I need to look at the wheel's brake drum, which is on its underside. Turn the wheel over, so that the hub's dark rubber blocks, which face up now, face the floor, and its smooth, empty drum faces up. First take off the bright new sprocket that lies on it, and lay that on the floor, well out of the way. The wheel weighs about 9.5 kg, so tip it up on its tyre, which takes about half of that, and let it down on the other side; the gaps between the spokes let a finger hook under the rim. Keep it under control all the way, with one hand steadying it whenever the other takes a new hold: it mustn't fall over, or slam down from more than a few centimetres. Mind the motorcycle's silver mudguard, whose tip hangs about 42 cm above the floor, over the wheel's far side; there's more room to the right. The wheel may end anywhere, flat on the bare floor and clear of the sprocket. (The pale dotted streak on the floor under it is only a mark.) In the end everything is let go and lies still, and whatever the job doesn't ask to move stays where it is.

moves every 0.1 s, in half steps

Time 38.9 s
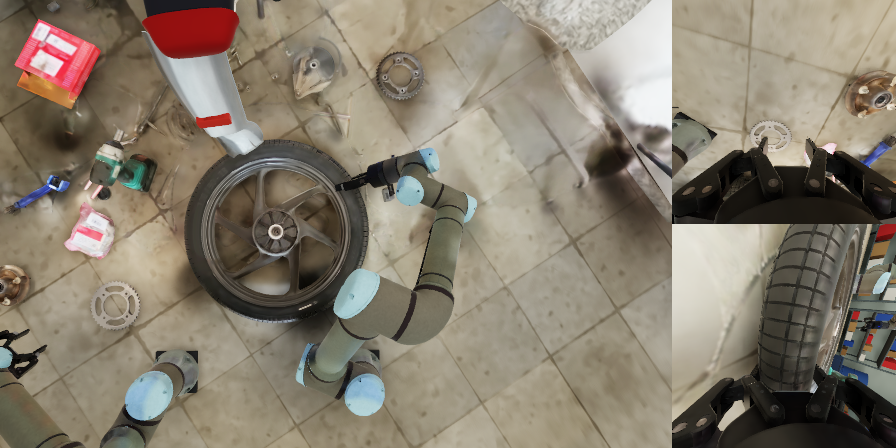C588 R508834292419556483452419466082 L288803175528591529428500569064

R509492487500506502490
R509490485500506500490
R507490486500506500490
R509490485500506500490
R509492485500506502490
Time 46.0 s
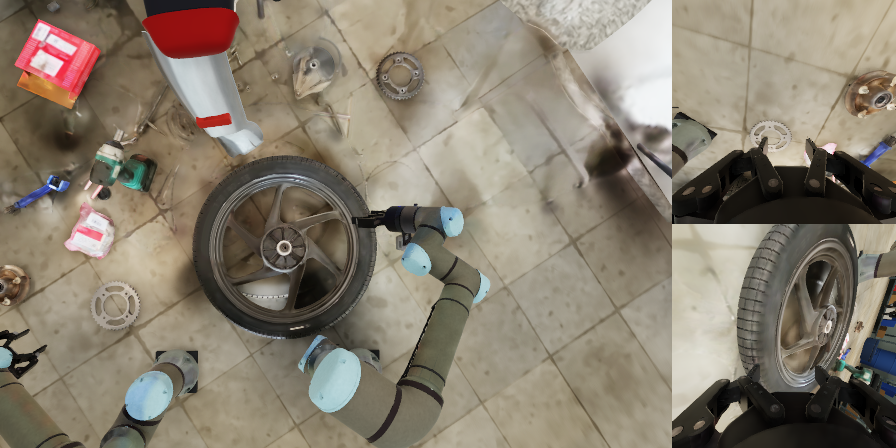C588 R521812265435575508425438476088 L288803175528591529428500569064

R369446477512508448500
R356458476509506452500
R354464477509506454500
R352472477508506459500
R350476476509506461500
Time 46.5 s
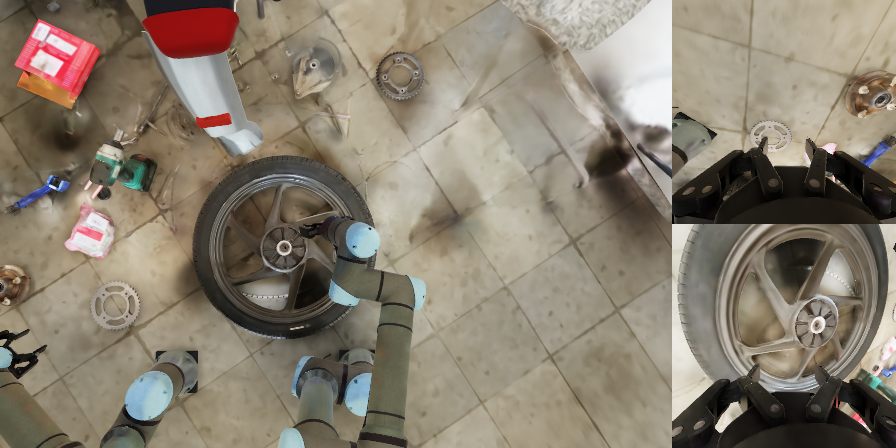C588 R488803260467593517407471477088 L288803175528591529428500569064

R350482476509506463500
R350486476509506463500
R350492478509506463500
R350494478507506463500
R350498478507506463500
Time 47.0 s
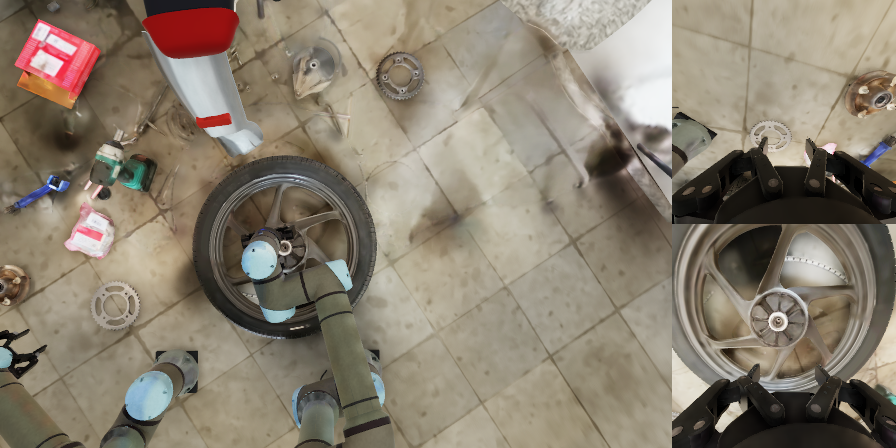C588 R453801255497597524402502481088 L288803175528591529428500569064

R350502476507506463500
R350508476509506461500
R350512476509506461500
R352518475508506459500
R354522475508506457500
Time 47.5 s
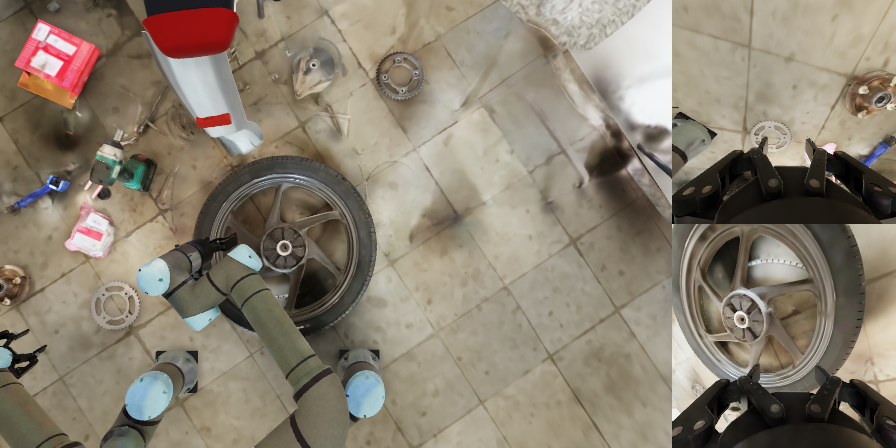C588 R418803249528591530407533487088 L288803175528591529428500569064

R355528474508506451500
R357536474510506448500
R374544476511508446500
R392550479513508443500
R426558483512508448500
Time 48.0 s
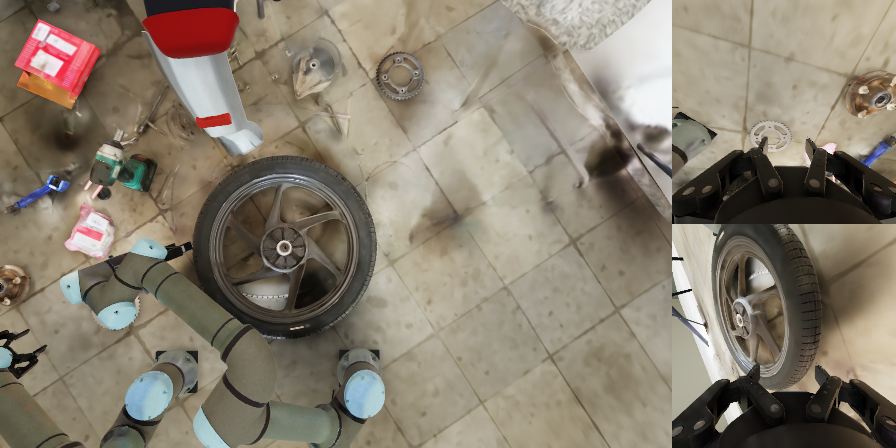C588 R389812244565568534429570496088 L288803175528591529428500569064

R447564486509506454500
R493570489504504476500
R519572495502502491500
R536552497
R530528503
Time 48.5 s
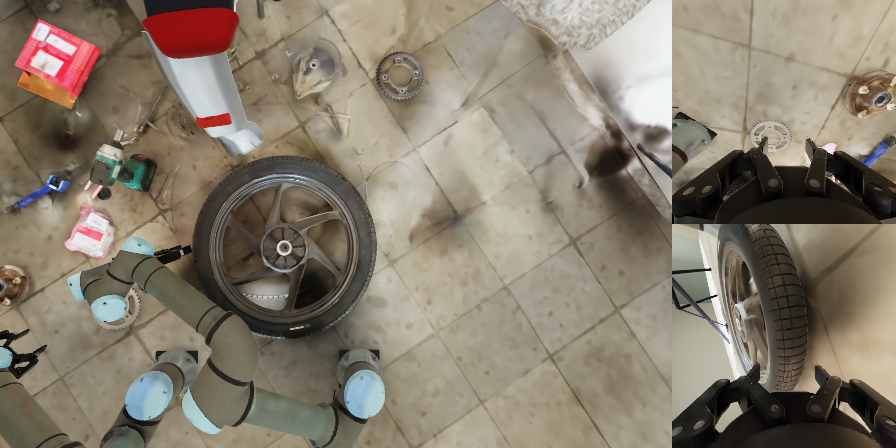C588 R389827242575557534440580500088 L288803175528591529428500569064

R517506502
R507500502
R500496502
R500496502
R500496502
R500496502
R500496502
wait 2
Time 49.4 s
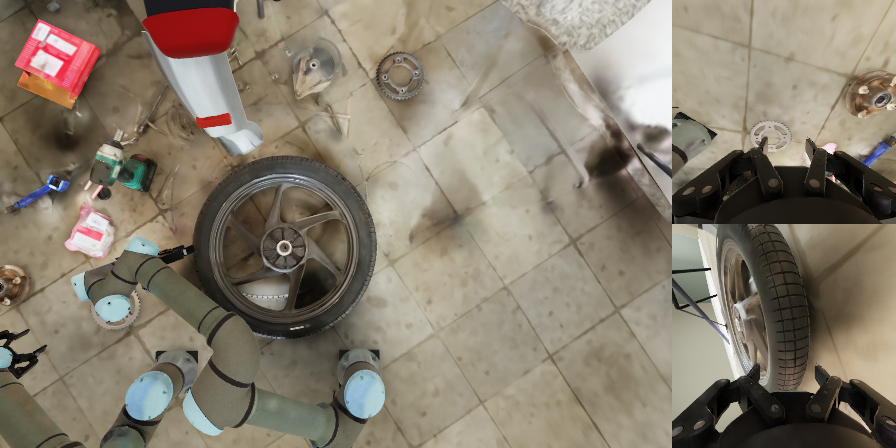C588 R390827242575557534440580500088 L288803175528591529428500569064

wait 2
R513512501
R525524500
R535534500
R537532499
R535528500
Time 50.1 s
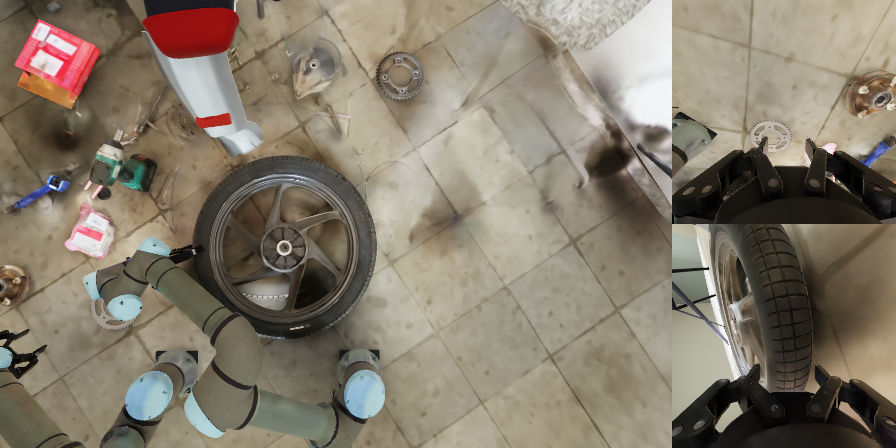C588 R396832242575557534440580500088 L288803175528591529428500569064

R533524500
R525518500
R518514500
R510508500
R504504499
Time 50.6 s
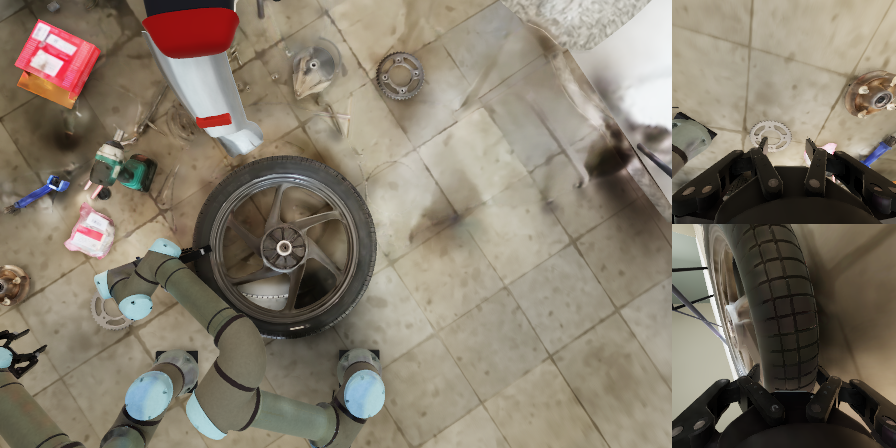C588 R401836242575557534440580500088 L288803175528591529428500569064

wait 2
R500502500
R500504500
R500504500500500500472
R500504498500500498472
R500502498500498498474
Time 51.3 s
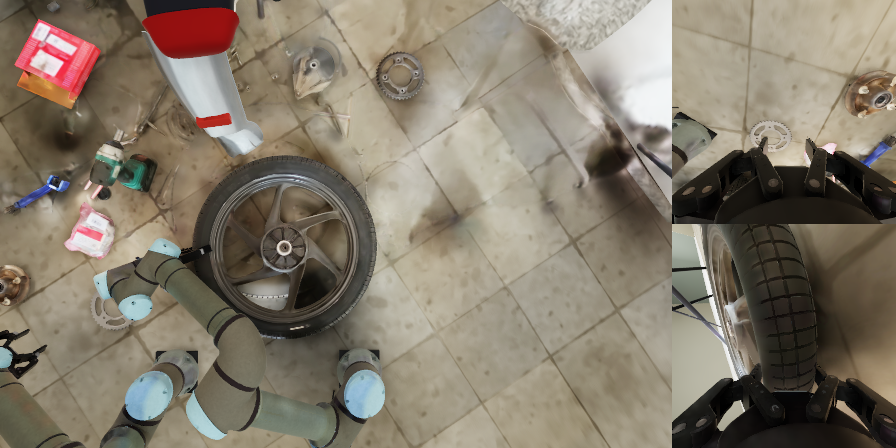C588 R400836242575557534439579500083 L288803175528591529428500569064

R500500500500500500477
R500500500500500500478
R500500500500500500478
hold
R500500500500500500514
R500500500500500500505
R500500500500500500505
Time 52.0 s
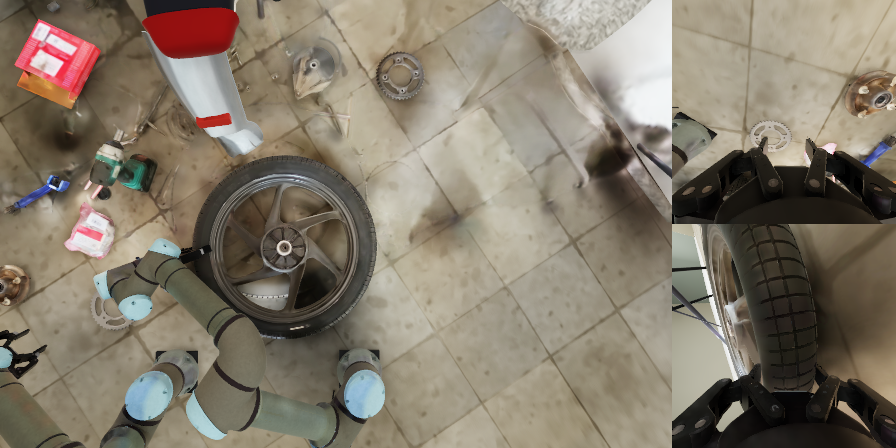C588 R400836242575557534439579500086 L288803175528591529428500569064

hold
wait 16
R498498500
R496496499
R496496499
hold
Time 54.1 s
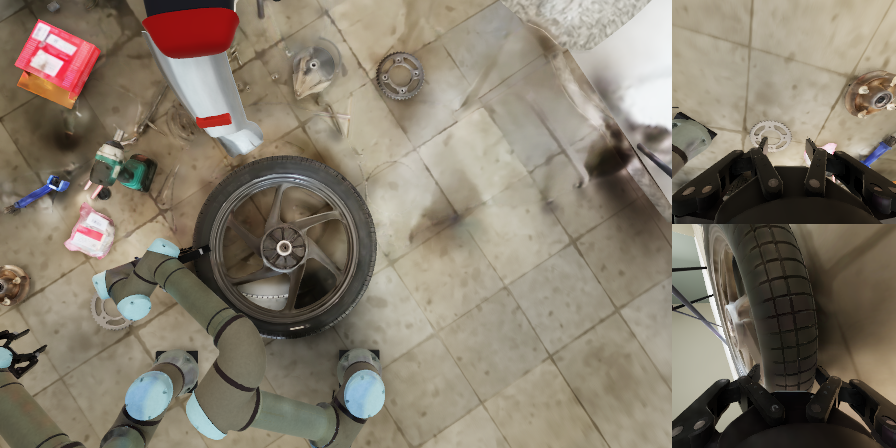C588 R400835242575557534439579500088 L288803175528591529428500569064

R500502498500500500473
R500504498500500500473
R500502500500500500474
R500500500500500500479
R500500500500500500479
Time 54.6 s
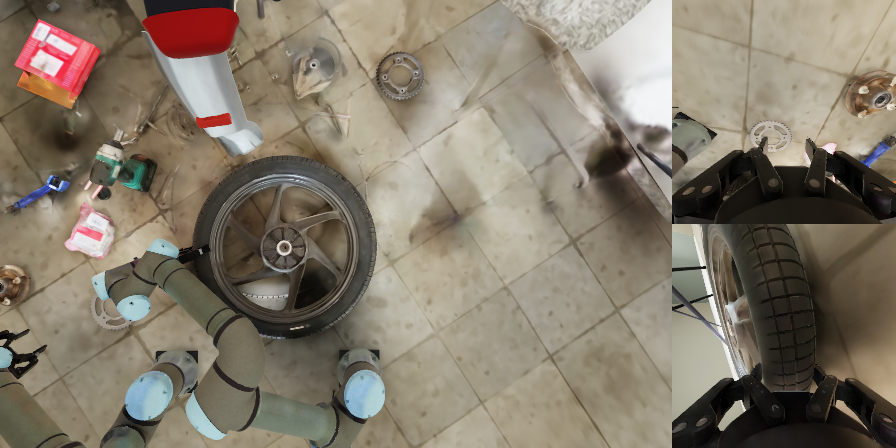C588 R399835242574557535439579500082 L288803175528591529428500569064

R500500500500500500479
hold
R500500500500500500514
R500500500500500500507
R500500500500500500507
hold
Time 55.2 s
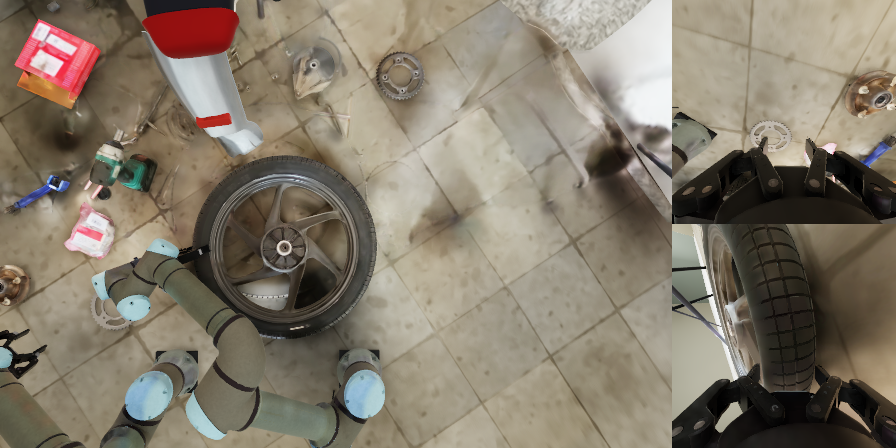C588 R399835242574557534439579500088 L288803175528591529428500569064

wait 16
R506504500
R512508499
R511506501
R505498503
hold
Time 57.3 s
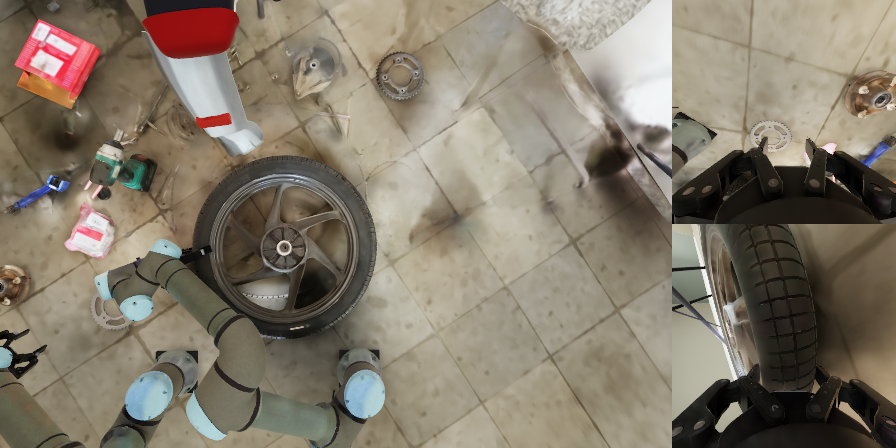C588 R401836242574557534439579500088 L288803175528591529428500569064

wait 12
R500500500500500498495
R500500500500500498495
R500500500500500500495
hold
hold
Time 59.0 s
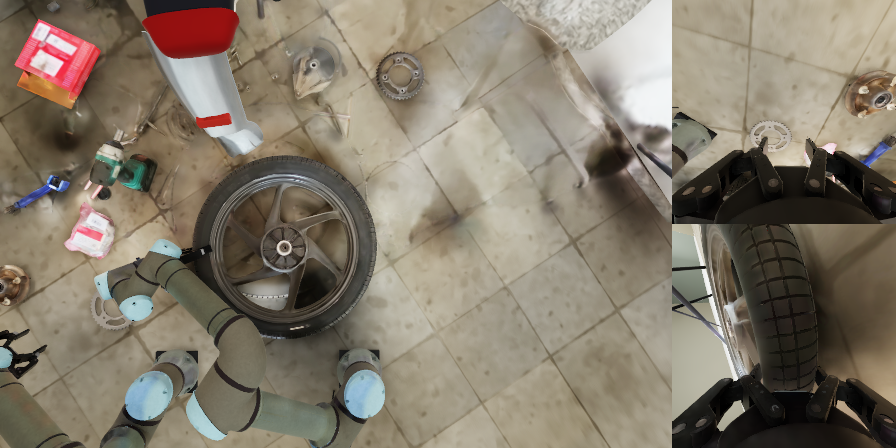C588 R401836242574557535439579500083 L288803175528591529428500569064

hold
hold
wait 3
R500500500500500500477
R500500500500500500477
R500500500500500500477
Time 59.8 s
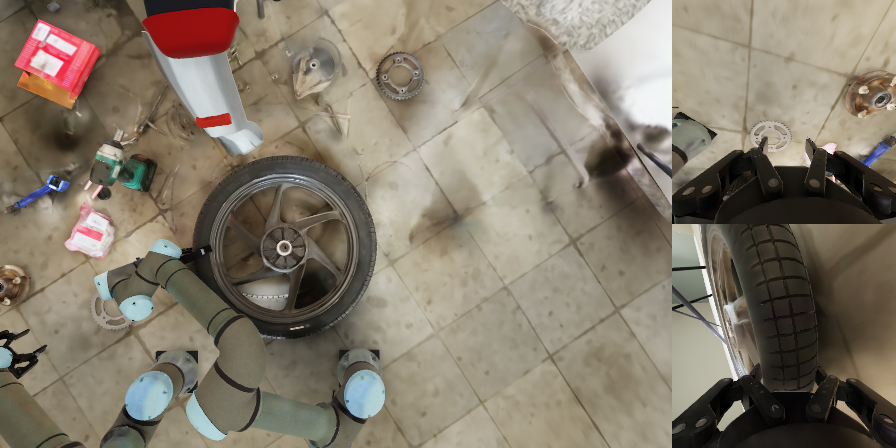C588 R401836242574557535439579500083 L288803175528591529428500569064

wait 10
R500498502
R500496502500500498490
R499494502
R499494502
R499492504
R499492504
R499490504
R499488504
R500486506
R500482506502500501490
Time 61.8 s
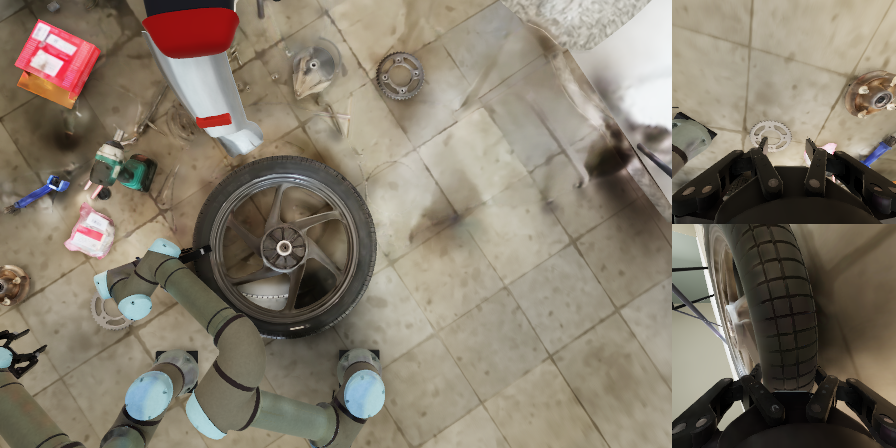C588 R401836242575557534440580500083 L288803175528591529428500569064

R501476506
R501470506503500503490
R501464506501500506490
R503462505502498508490
R503460505502498508490
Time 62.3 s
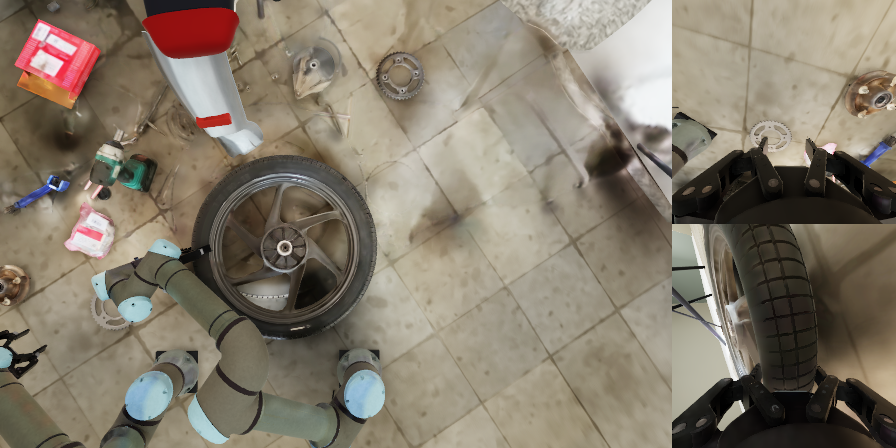C588 R401831242573559534437578500083 L288803175528591529428500569064

R503460505502500508490
R503460505501500506490
R505458505501500506490
R505458505501500506490
R506458507501500506490
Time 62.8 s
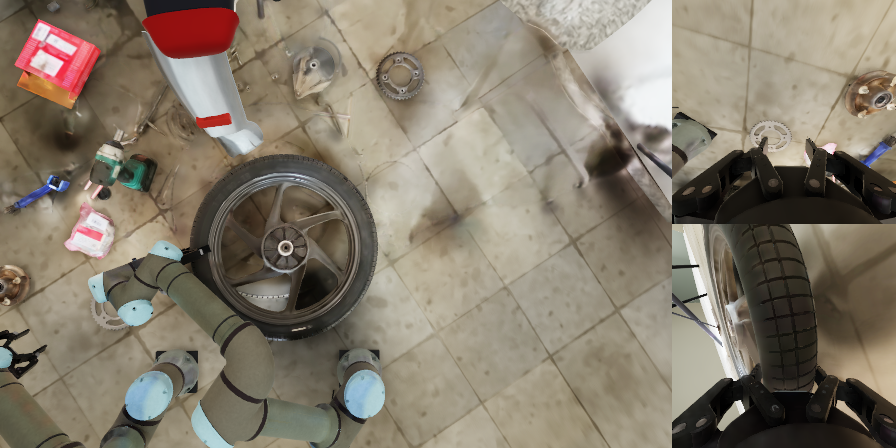C588 R402825242570562534434575500083 L288803175528591529428500569064

R506460507501500506490
R507460504503500505490
R507460504502500508490
R507460504502500508490
R508460506502500508490
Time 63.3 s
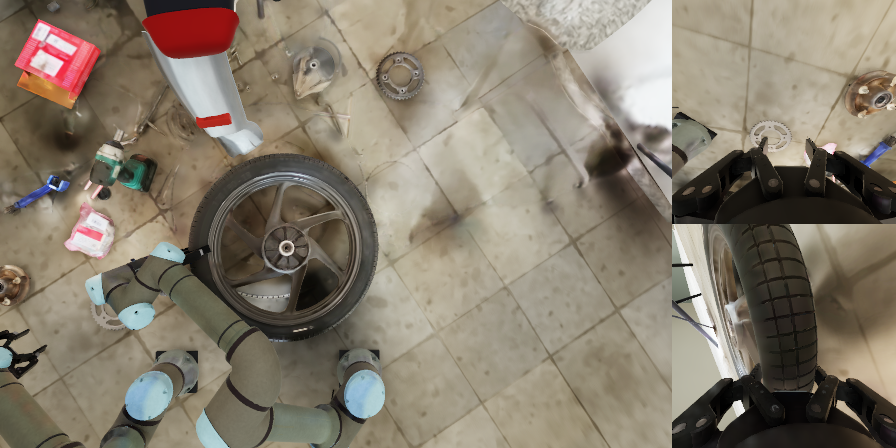C588 R403819242567566534430571500083 L288803175528591529428500569064

R508460506503500505490
R510460506501500506490
R510460506501500506490
R509460504501500506490
R509460504501500506490
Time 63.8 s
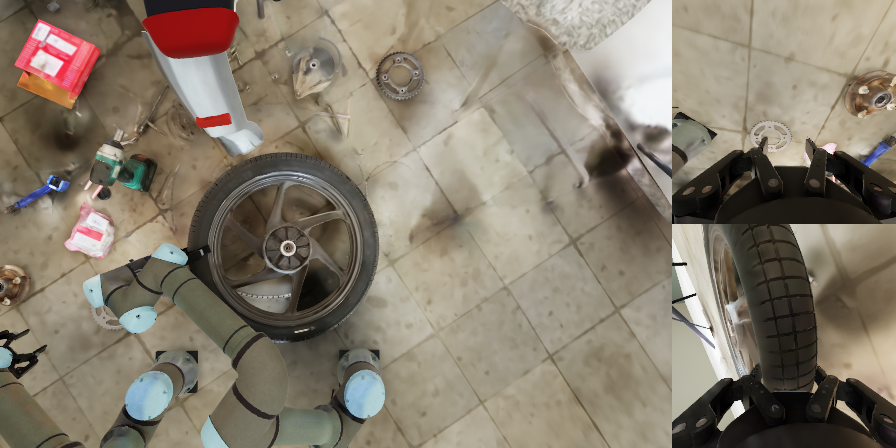C588 R404813242564569535427568500083 L288803175528591529428500569064

R512460505501500506490
R512460505502500508490
R512460505501500506490
R512462505501500506490
R512462505501500506490
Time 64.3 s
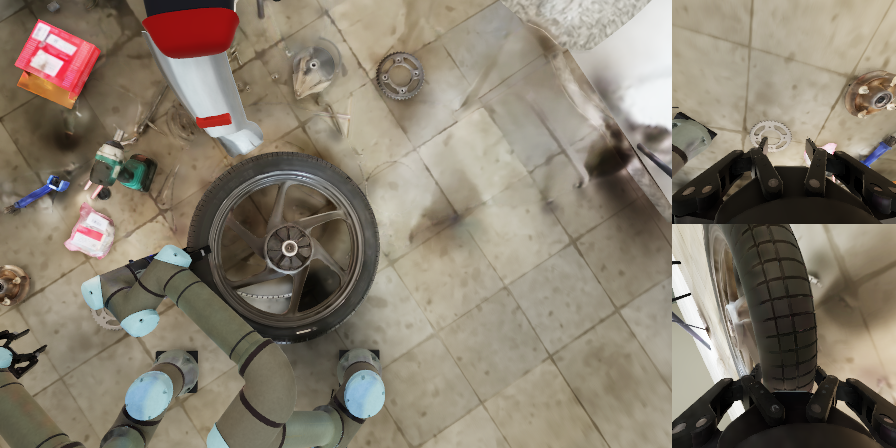C588 R406806242561572534424565499083 L288803175528591529428500569064

R512462505503500505490
R514464505501502506490
R512464505501502506490
R512468505
R511472503503500503490
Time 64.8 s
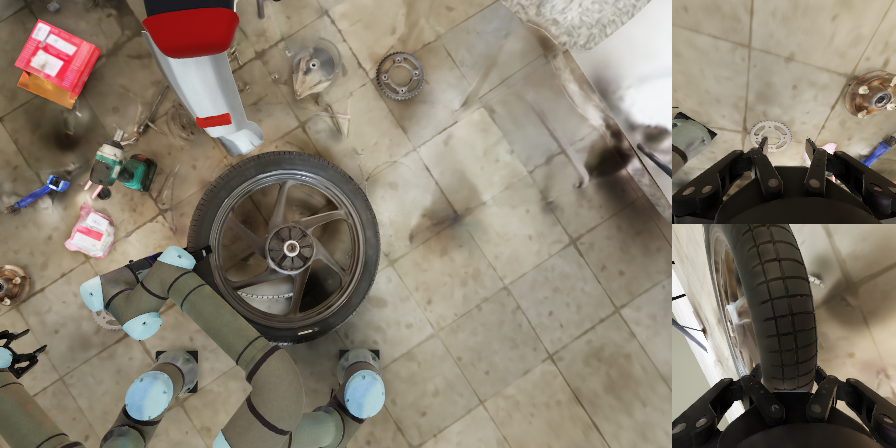C588 R408801242558574534421561500083 L288803175528591529428500569064

R509478504
R507480504
R506484507
R506486507
R506486507
R505488505
R505488505
R505488505
R505488505
R505488505
R505488505
R505488505
R505488505
R505488505
R505488505
R506484507500500502490
R506482507
R508478506501500504490
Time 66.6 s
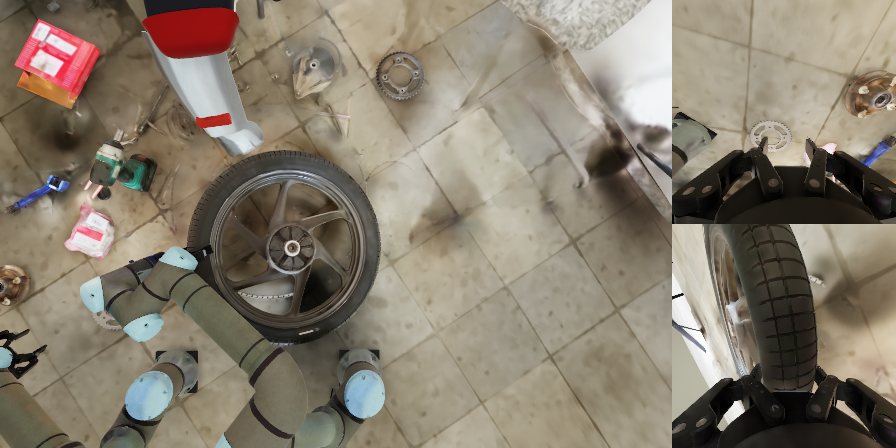C588 R408799242556575534420560499083 L288803175528591529428500569064

R509476504
R511468503503500505490
R514466505503500505490
R516464504502500508490
R514464505501500506490
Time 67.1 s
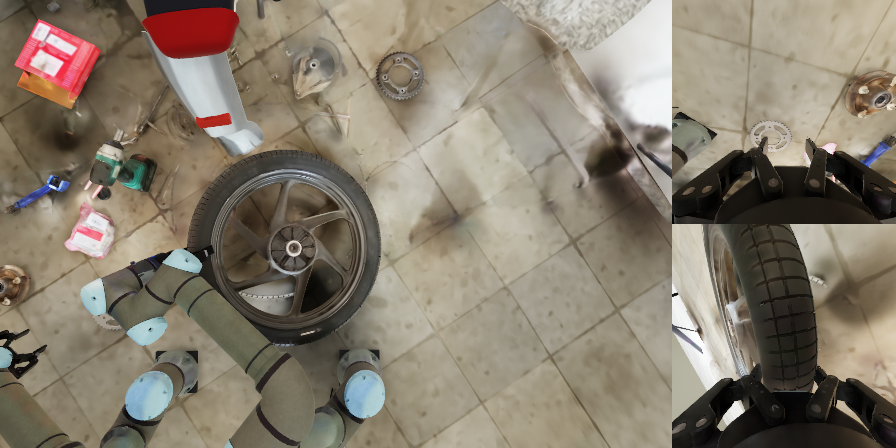C588 R410794242553577535418557500083 L288803175528591529428500569064

R516464504501502506490
R516464504501502506490
R516464504501500506490
R516466504501500506490
R516466504503500505490
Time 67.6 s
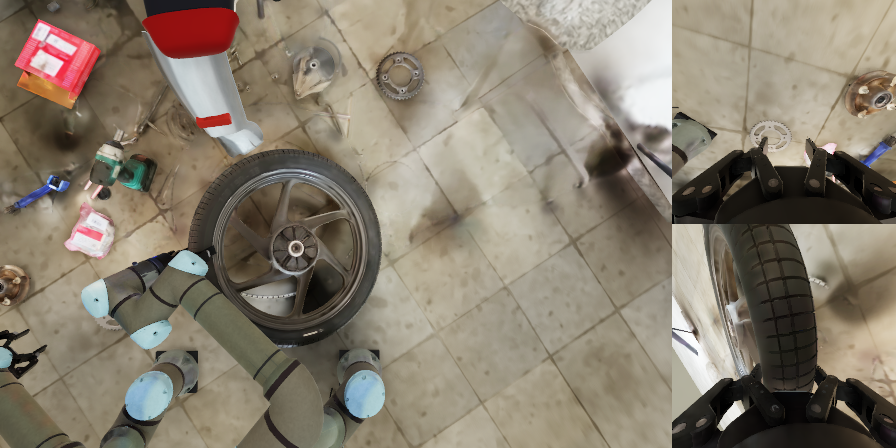C588 R413789242550580534415553500083 L288803175528591529428500569064

R518464506503502505490
R517466504501500506490
R517466504501500506490
R517466504501500506490
R518466506501500506490
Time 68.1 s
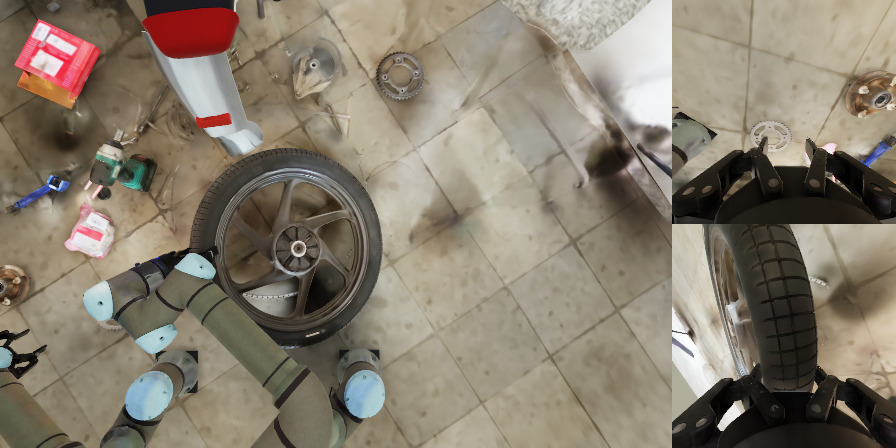C588 R416783242546582534413549500083 L288803175528591529428500569064

R518468506501500506490
R517468504501500506490
R517468504503502505490
R519468503501502506490
R519468503501502506490
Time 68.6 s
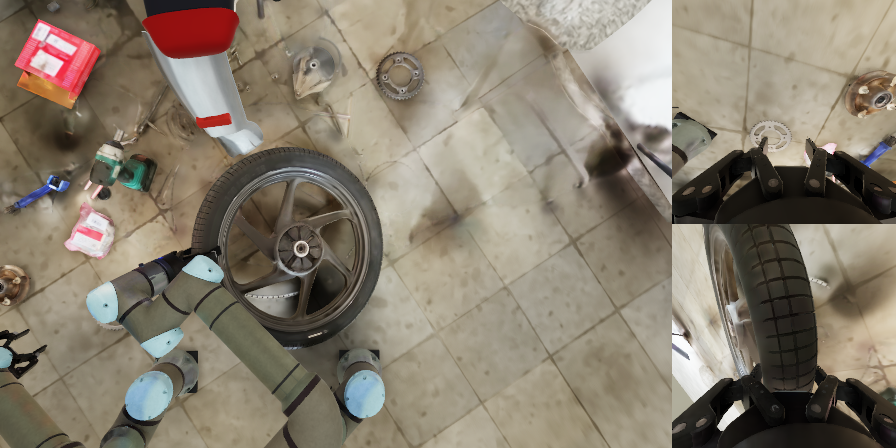C588 R419778242542584534411545500083 L288803175528591529428500569064

R519468503501500506490
R519468503501500506490
R519468503501500506490
R520468505501502506490
R520470505503502505490
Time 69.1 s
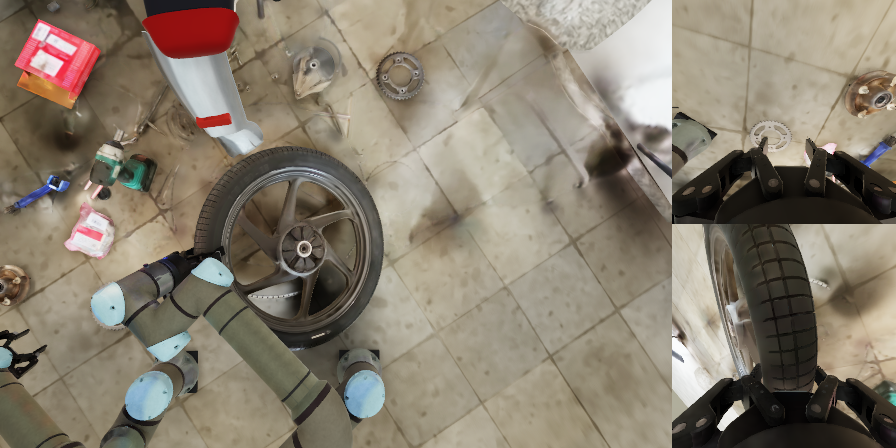C588 R422772242538586534409541500083 L288803175528591529428500569064

R522470505503500505490
R521470503501500506490
R521470503
R521470503501502506490
R523470502501500506490
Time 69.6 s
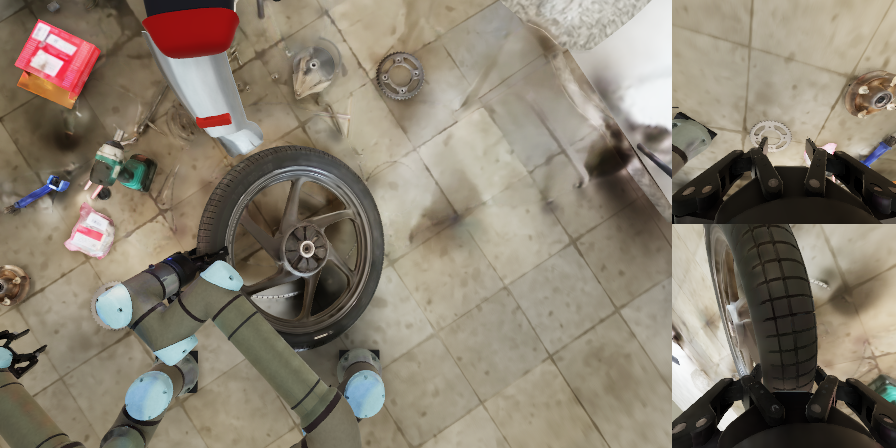C588 R425767242535587534407537500083 L288803175528591529428500569064

R524468504501500506490
R521472503501500506490
R522472505501502506490
R523470502503502505490
R524472504501502506490
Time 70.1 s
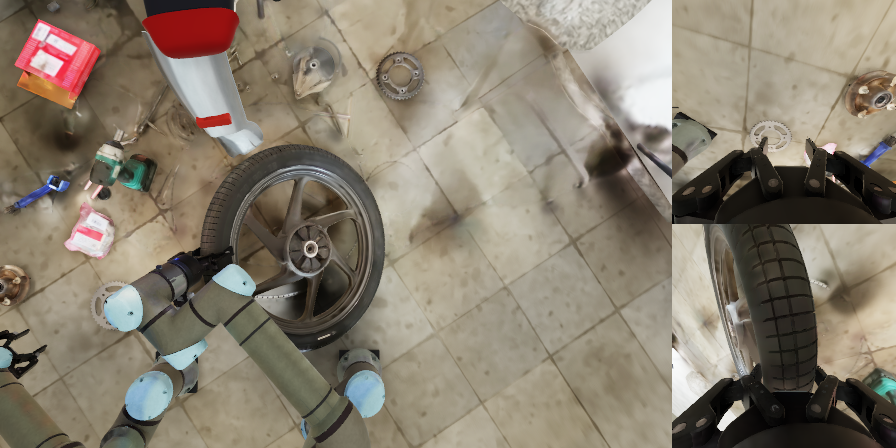C588 R429762242530589534405532500083 L288803175528591529428500569064

R523472502
R524472504501500506490
R523474502
R525472502501500506490
R523474502501502506490
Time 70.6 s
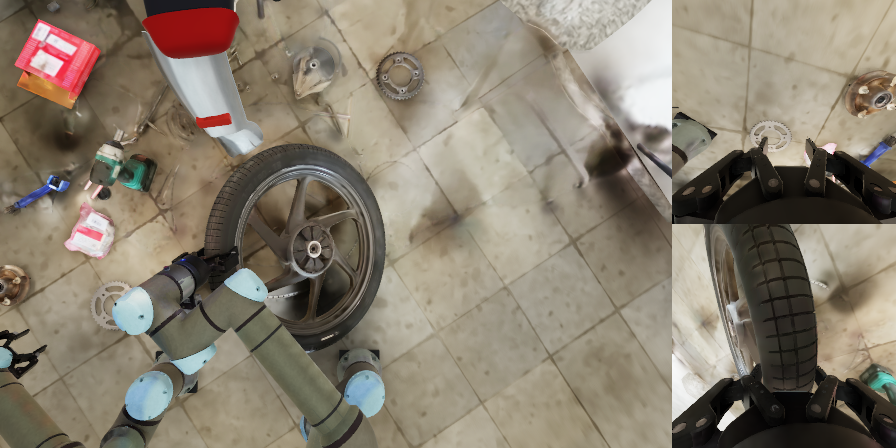C588 R433757242526590534404528500082 L288803175528591529428500569064

R525474502501502506490
R523476502501502506490
R521476503
R519480503501500504490
R519482503
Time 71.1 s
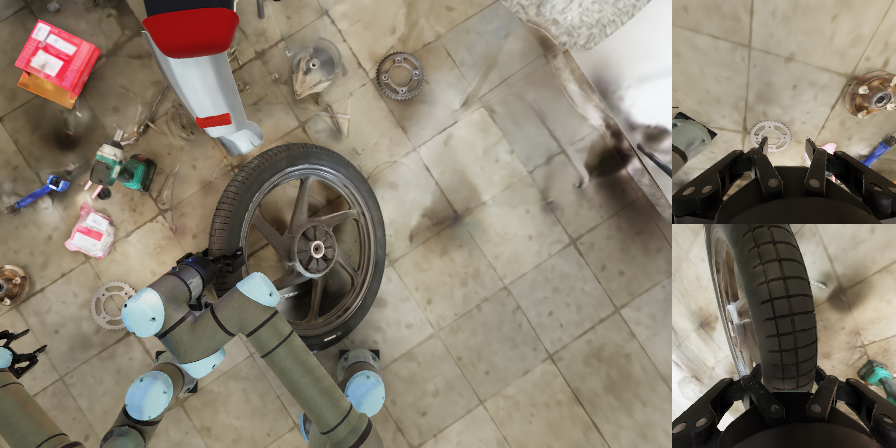C588 R437753242523591534403524500082 L288803175528591529428500569064

R517484504
R513488503502502501490
R511490501
R509492502
R507496502
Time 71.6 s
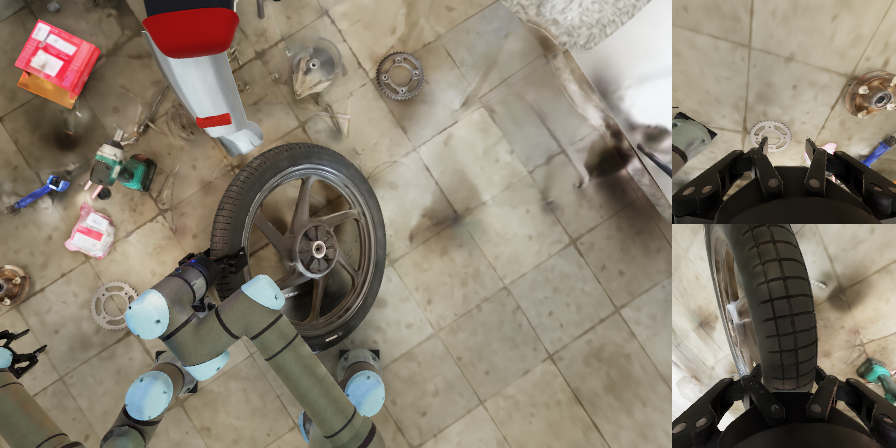C588 R438752242522591535403523500082 L288803175528591529428500569064

R507496502
R507496502
R507496502
R507496502
R507496502
R507496502
R507496502
R507496502
R507496502
R507496502
R509492504
R511490503500502502490
R516486504
R519482503501500504490
R523478502
R525476502501500506490
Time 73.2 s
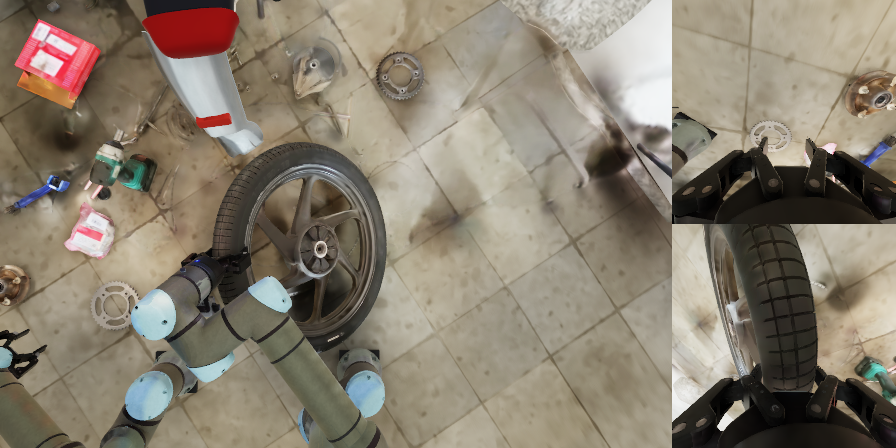C588 R440750242519592534402520499082 L288803175528591529428500569064

R527474501
R527474501501502506490
R527476501501502506490
R530474503501502506490
R530476503501500506490
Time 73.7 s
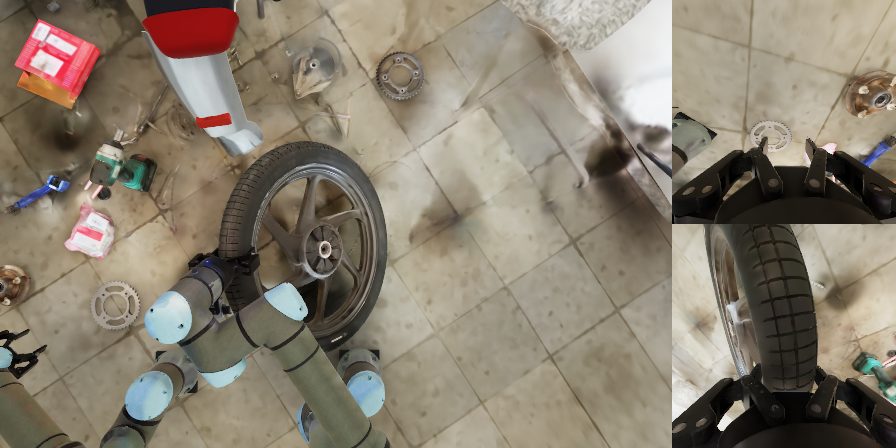C588 R445745242515593534401515500082 L288803175528591529428500569064

R530476503500500506490
R529476501501502506490
R529476501500502506490
R531476501501502506490
R532476502501500506490
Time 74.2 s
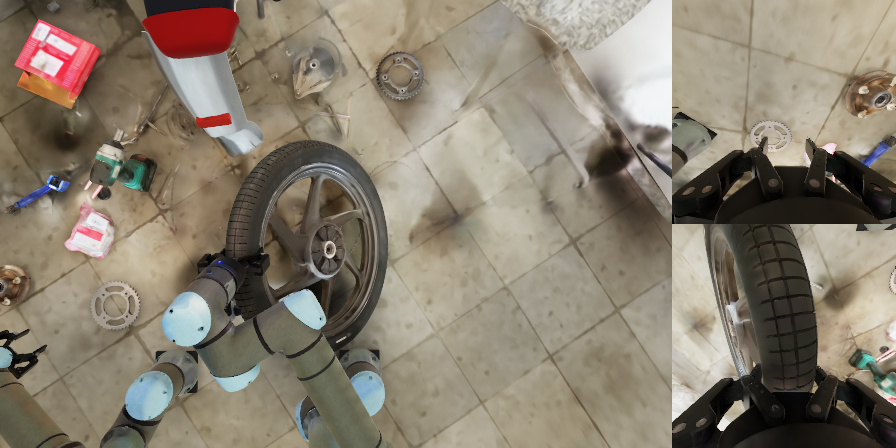C588 R450740242509594534401510500082 L288803175528591529428500569064

R532476502501502506490
R532478502500500506490
R532478502
R531478501501500506490
R523484502
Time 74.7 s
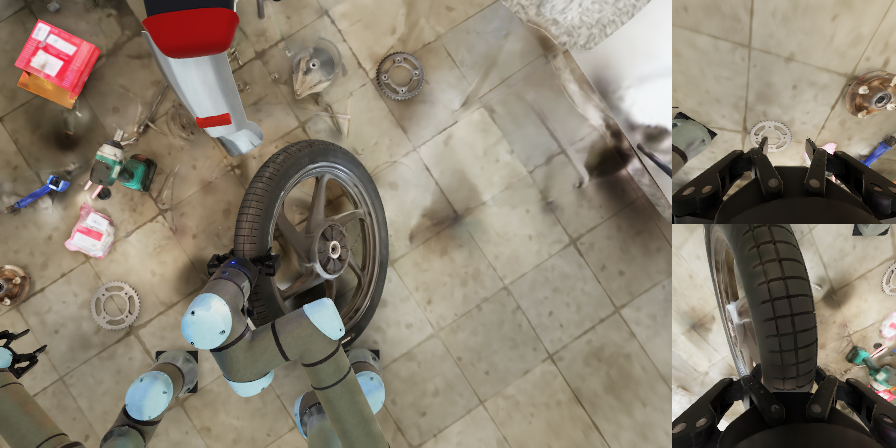C588 R456736242505594534400505499082 L288803175528591529428500569064

R525484502501502504490
R525484502499502504490
R523486501
R525484502501502504490
R525484502501500504490
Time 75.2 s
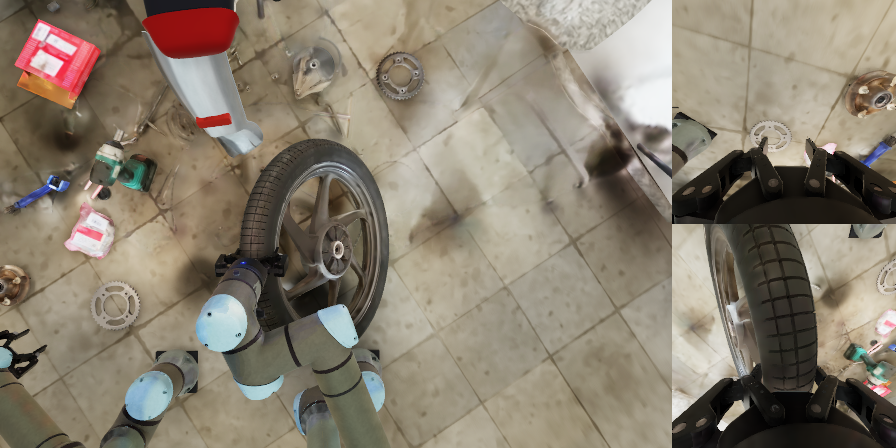C588 R460733242501594534400501500082 L288803175528591529428500569064

R525486502
R525486500501500504490
R525486500501502504490
R525486500
R525488500499502504490
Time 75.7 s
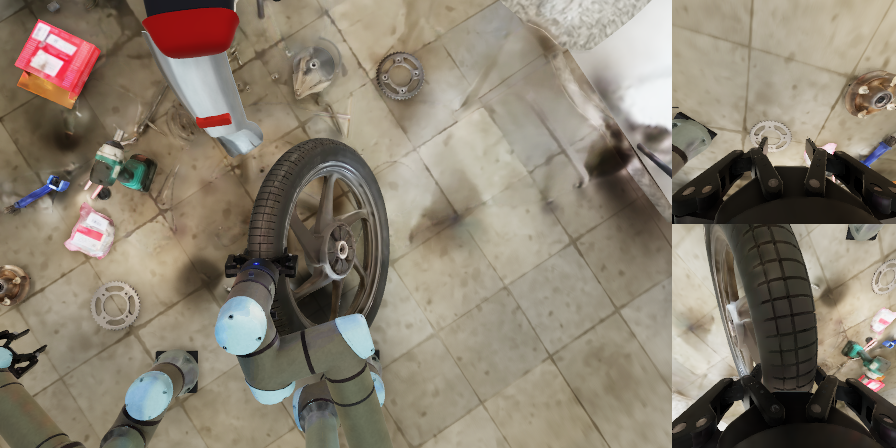C588 R465730242498594534400498500082 L288803175528591529428500569064

R527486501499500504490
R525486502
R525488500501500504490
R527486501501502504490
R527486501
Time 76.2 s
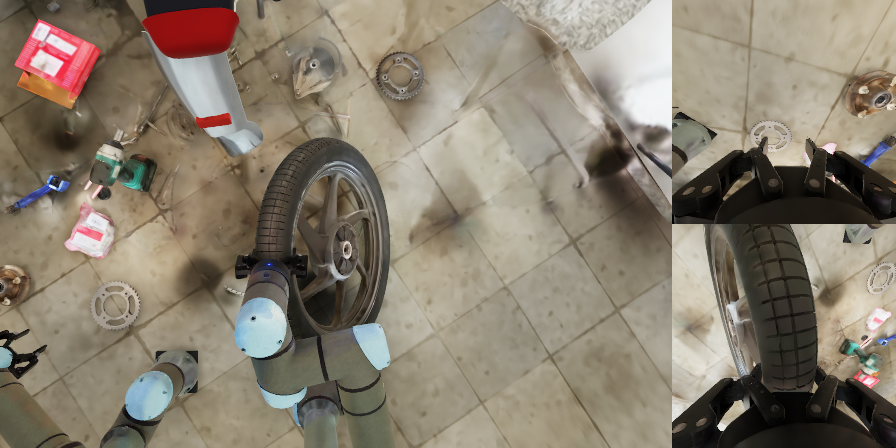C588 R470727242494594535400493500082 L288803175528591529428500569064

R525488502499502504490
R529486501499500504490
R527488501
R525488500499500504490
R529488501499502504490
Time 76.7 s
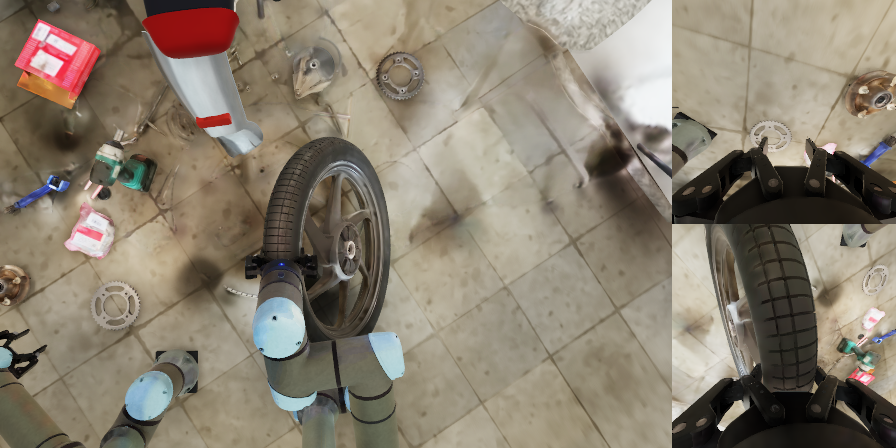C588 R474724242490594534401489500082 L288803175528591529428500569064

R529488501500502506490
R527488501
R527488500501500504490
R527490501501500504490
R529488501501500506490
